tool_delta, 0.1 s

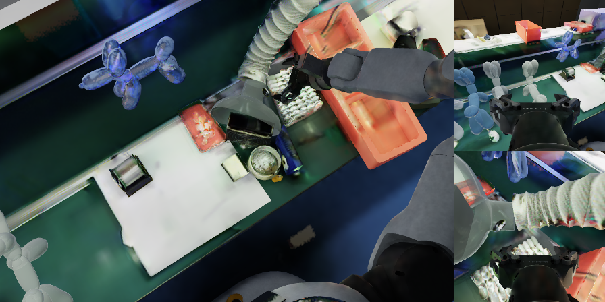R 144 1197 637, -48 80 36, 31 -23 92, 98. L -455 936 -65, -16 59 79, 98 0 19, 102. Camera 1233, 0 94 33, 100 0 0

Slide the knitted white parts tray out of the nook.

R510504490498500505493
